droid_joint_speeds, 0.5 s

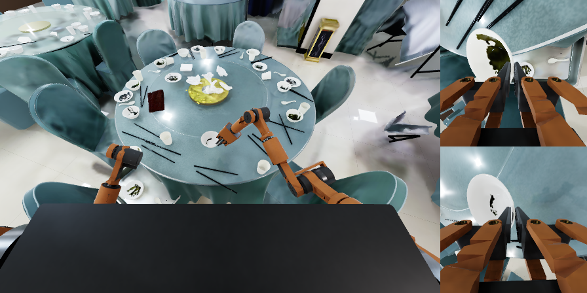R joints 140 -97 -114 -57 27 85 62, 540 1 105, 23 36 -90, -53 -73 -43, 7. L joints -87 -89 112 -121 25 104 37, 425 457 92, 32 30 -90, -69 -58 -44, 6. Torso joints 27. Base. Camera 58 -1 823, 54 -1 -84, 0 -100 1

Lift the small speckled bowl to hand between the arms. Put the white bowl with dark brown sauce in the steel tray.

[0.24, -0.14, -0.02, 0.51, 0.10, -0.17, -0.28, 1.00, 0.27, -0.03, -0.18, 0.04, 0.08, -0.27, -0.16, 1.00, 0.000, 0.000, 0.000, 0.000]
